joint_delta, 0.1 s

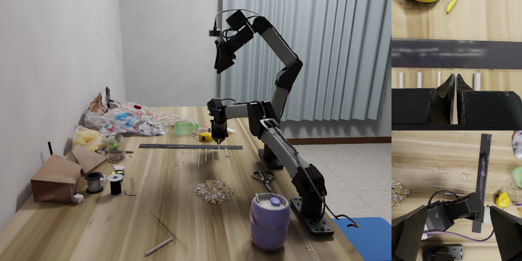R joints -10 77 126 -87 -6 -10, 249 -271 425, 78 -5 -62, 0 -100 7, 87. L joints -65 153 138 -30 23 20, 222 -379 49, -8 -75 -65, -100 9 1, 3. Camera 424 1114 597, -6 -95 -31, -100 6 0

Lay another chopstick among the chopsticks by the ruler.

R500500500500500500501 L496508479528495498497
